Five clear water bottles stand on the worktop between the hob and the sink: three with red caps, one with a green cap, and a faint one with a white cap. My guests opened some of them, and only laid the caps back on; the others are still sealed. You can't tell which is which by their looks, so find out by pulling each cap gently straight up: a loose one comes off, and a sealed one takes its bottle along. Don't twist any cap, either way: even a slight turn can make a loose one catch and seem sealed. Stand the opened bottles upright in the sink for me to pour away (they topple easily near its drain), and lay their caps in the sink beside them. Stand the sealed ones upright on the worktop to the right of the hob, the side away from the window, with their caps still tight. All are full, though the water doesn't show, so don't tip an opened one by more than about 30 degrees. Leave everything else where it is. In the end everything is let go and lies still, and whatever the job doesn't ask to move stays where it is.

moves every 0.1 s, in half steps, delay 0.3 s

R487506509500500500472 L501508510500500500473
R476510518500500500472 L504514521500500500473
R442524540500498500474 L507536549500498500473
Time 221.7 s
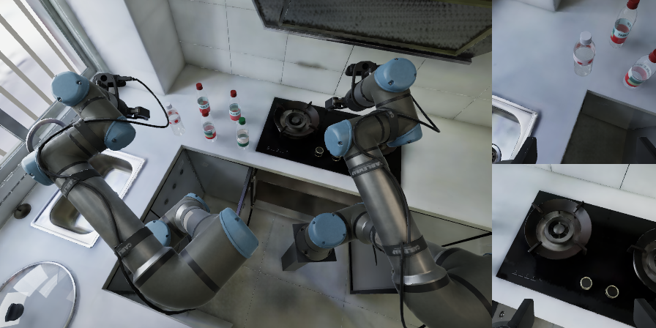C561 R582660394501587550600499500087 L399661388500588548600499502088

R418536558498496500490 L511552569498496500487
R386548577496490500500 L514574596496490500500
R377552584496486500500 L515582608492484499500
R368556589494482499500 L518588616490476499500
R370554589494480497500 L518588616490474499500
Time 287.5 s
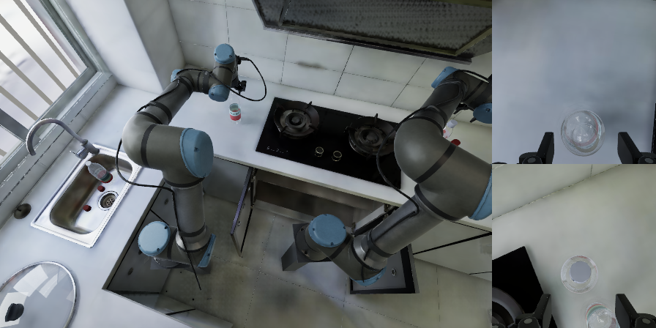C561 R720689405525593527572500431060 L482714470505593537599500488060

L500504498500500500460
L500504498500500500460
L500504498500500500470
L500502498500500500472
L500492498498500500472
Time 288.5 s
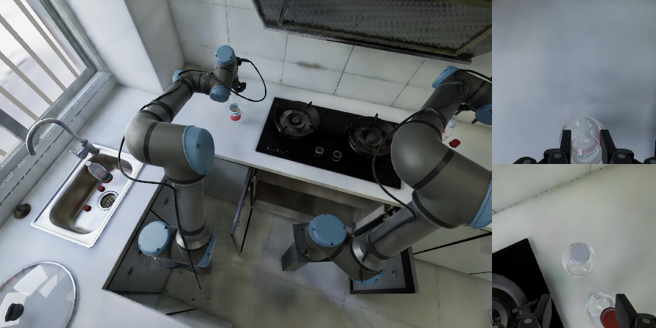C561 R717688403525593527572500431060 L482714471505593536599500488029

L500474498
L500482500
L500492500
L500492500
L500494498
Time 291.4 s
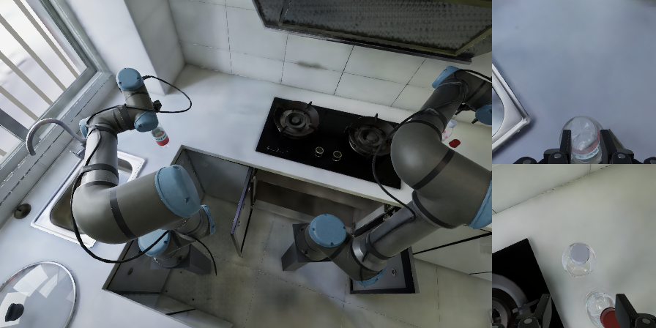C561 R717688403525593527573500431060 L384701419478593530580500560029

L357494421500462500490
L359494421500464500490
L359494423500466500490
L363510428500468502490
L366530430500470500490
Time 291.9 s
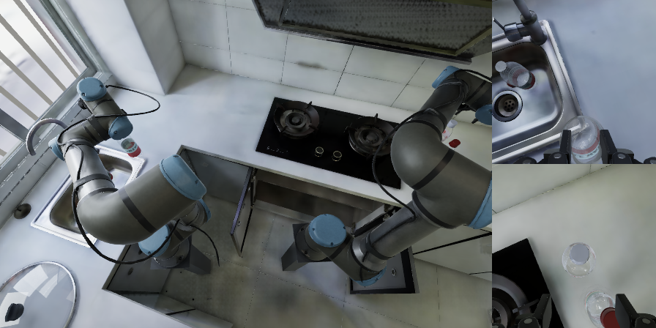C561 R717688403525593527573500431060 L352700402470593522558500581029

L393572443500474500490
L416604453500476500490
L456640475500480500490
L475650485500482500490
L496654496500490498490
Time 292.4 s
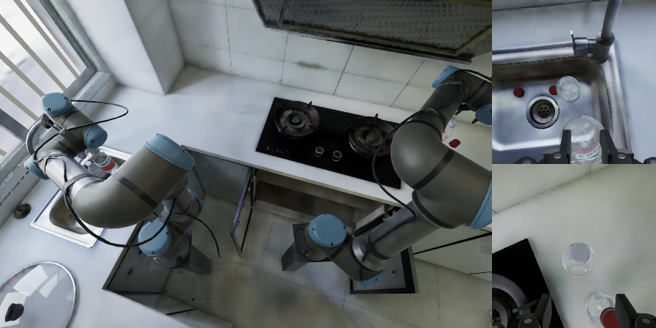C561 R717688403525593527573500431060 L325709387466593515539500592029

L500646498
L502612500
L502584500
L500548500
L502536500
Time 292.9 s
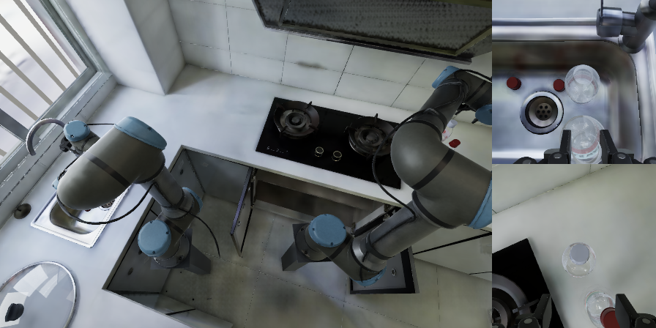C561 R717688403525593527573500431060 L322741386465593512531500595029

L500516500
L502508500
L502502500500500500532
L502502500500500500532
L502502500500500500532
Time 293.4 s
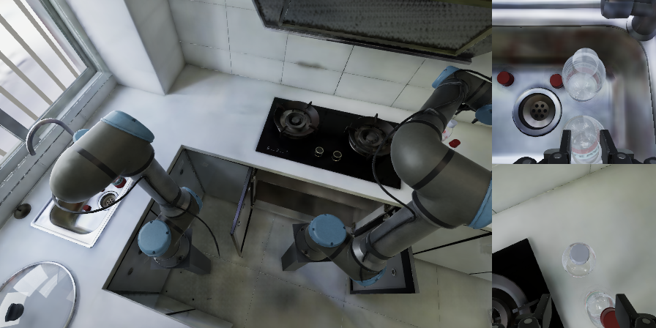C561 R717688403525593527573500431060 L322748386465593512531500595029

L502502500498500500525
L502502500498500500513
hold
hold
hold
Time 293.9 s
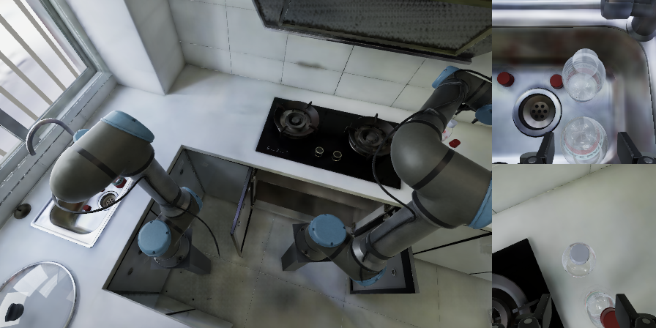C561 R717688403525593527573500431060 L322748386464593512531500595061

L500484500
L500466500
L513420495
L525390493
L556382482
L579398474
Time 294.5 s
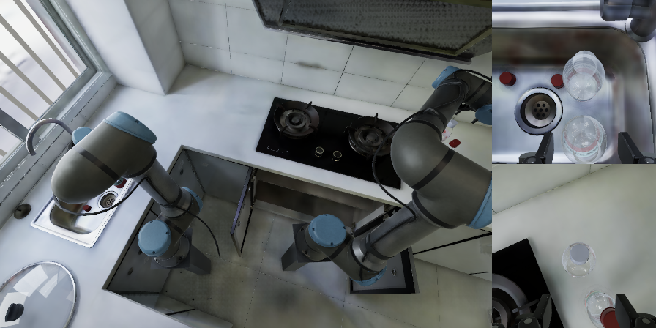C561 R717688403525593527573500431060 L323740385465593511531500595061

L577436474
L556460482
L527488491
L513492495
hold
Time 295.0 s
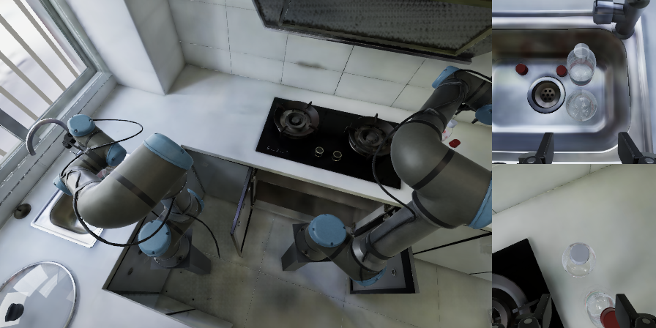C561 R717688403525593527573500431060 L336724381465593511531500595061

hold
hold
hold
hold
hold
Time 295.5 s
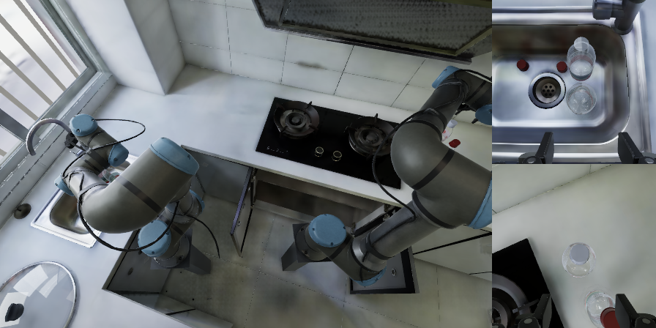C561 R717688403525593527573500431060 L338723381465593511531500595061

hold
hold
hold
hold
hold
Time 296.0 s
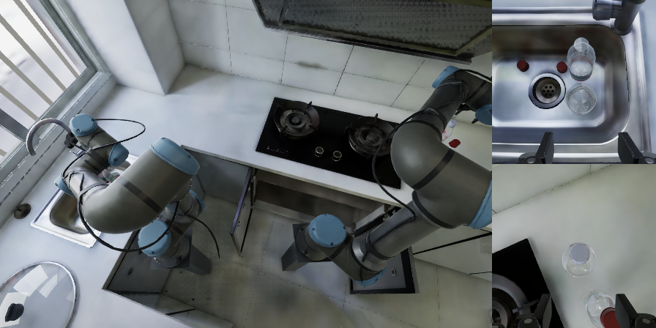C561 R717688403525593527573500431060 L338723380465593511531500595061

hold
hold
hold
hold
hold
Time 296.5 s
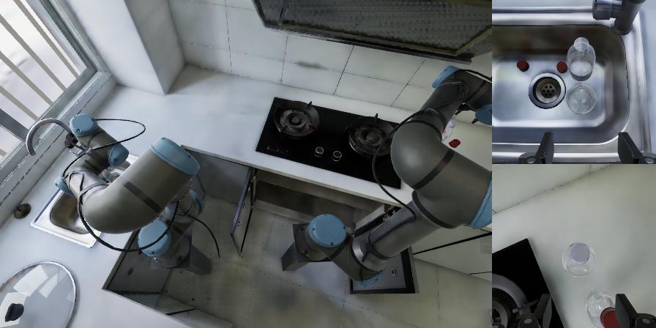C561 R717688403525593527573500431060 L338723380465593511531500595061

done
